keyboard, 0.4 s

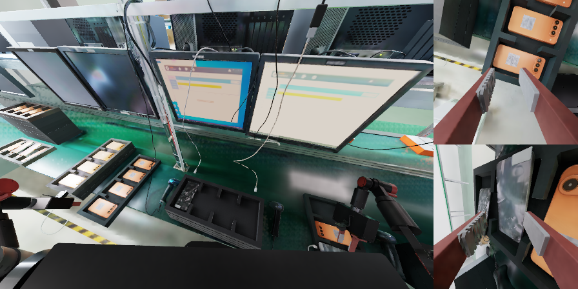R 581 709 97, -28 71 -65, 8 69 72, 46. L -736 640 249, 0 94 35, 100 0 0, 30. Base. Head 0 41. Camera 789, 0 68 73, 100 1 0

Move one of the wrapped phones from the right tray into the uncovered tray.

R> a2 f6
